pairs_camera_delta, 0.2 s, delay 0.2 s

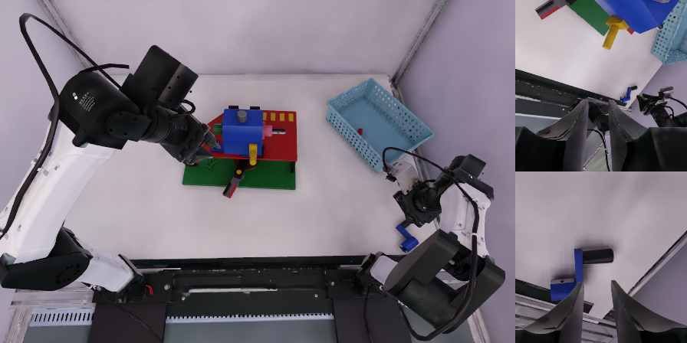R 426 118 795, -4 19 98, 78 -60 16, 26. L -97 -48 577, 24 0 97, 65 -74 -16, 17. Camera 837, 1 -47 -88

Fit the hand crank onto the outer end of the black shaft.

R: position x=+3 y=+21 z=-6 rotation rx=-6.6 ry=-1.1 rz=+3.4 grip=-1 | L: rotation rx=-0.1 ry=-0.1 rz=+0.0 grip=-1
